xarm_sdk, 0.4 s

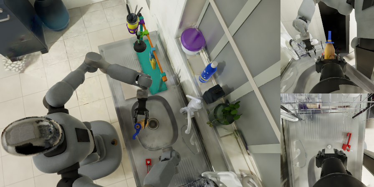R 493 -243 66, 0 0 -100, -100 0 0, 48. L 392 -13 161, -35 -89 -30, -89 42 -20, 53. Camera 347 -166 1444, 8 28 -96, 96 -29 0
right.set_servo_cartesian([493.3, -242.9, 66.4, -179.8, -0.2, -90.1])
right.set_gripper_position(397)
left.set_servo_cartesian([391.9, -13.0, 161.3, -146.9, -68.8, -146.5])
left.set_gripper_position(445)

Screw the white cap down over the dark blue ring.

right.set_servo_cartesian([491.2, -245.1, 37.6, -180.0, -0.3, -90.2])
right.set_gripper_position(404)
left.set_servo_cartesian([392.0, -13.0, 161.6, -146.9, -68.8, -146.5])
left.set_gripper_position(104)
